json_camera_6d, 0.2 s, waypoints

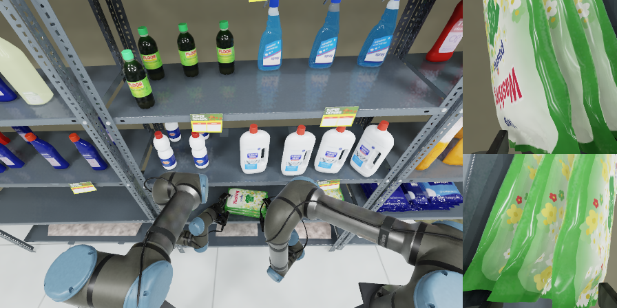R 197 303 1313, -25 -26 93, -21 -93 -31, 88. L -20 280 1347, 51 -24 83, -22 89 39, 88. Camera 1227, -5 -67 -74
{"right": {"position": [0.197, 0.303, 1.313], "rotation": [-0.944, 0.277, -0.181, -0.212, -0.925, -0.315], "gripper": 0.088}, "left": {"position": [-0.020, 0.280, 1.347], "rotation": [0.832, 0.382, -0.403, -0.219, 0.893, 0.394], "gripper": 0.088}}

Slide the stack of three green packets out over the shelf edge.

{"right": {"position": [0.196, 0.306, 1.306], "rotation": [-0.934, 0.291, -0.207, -0.217, -0.923, -0.319], "gripper": 0.088}, "left": {"position": [-0.016, 0.288, 1.336], "rotation": [0.839, 0.373, -0.396, -0.213, 0.895, 0.391], "gripper": 0.088}}
